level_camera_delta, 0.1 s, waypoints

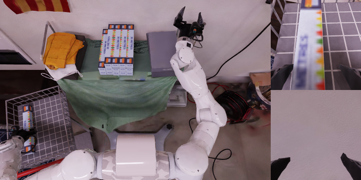R 272 644 671, 25 -16 95, 94 29 -20, 88. L -686 1124 186, -16 79 59, 96 -1 27, 79. Camera 1024, 0 93 38, 100 0 0

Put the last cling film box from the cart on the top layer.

L498501500501499501501
